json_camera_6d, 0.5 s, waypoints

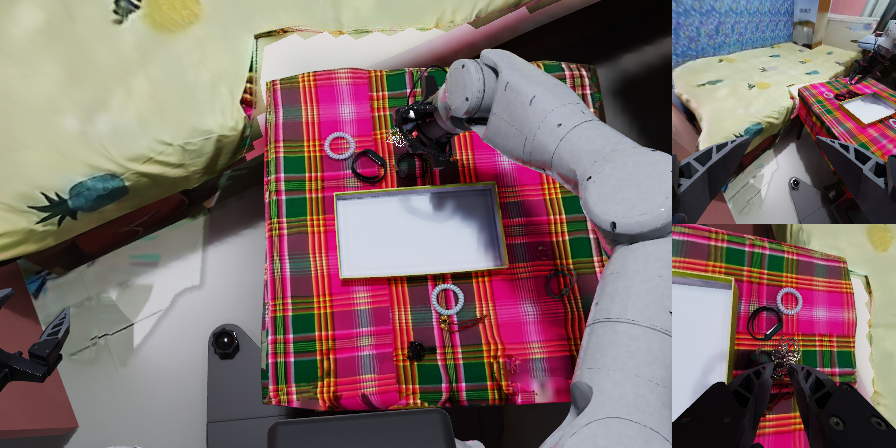R 131 -149 1168, -33 14 94, -8 -99 12, 22. L -401 110 912, 27 -59 76, 95 29 -11, 79. Camera 1169, 0 -27 -96
{"right": {"position": [0.131, -0.149, 1.168], "rotation": [-0.942, 0.032, -0.333, -0.075, -0.990, 0.120], "gripper": 0.022}, "left": {"position": [-0.401, 0.110, 0.912], "rotation": [0.154, -0.750, -0.643, 0.950, 0.292, -0.113], "gripper": 0.079}}

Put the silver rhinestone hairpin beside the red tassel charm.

{"right": {"position": [0.138, -0.177, 1.204], "rotation": [-0.913, -0.240, -0.329, 0.189, -0.965, 0.180], "gripper": 0.000}, "left": {"position": [-0.401, 0.110, 0.912], "rotation": [0.154, -0.750, -0.643, 0.950, 0.292, -0.113], "gripper": 0.079}}
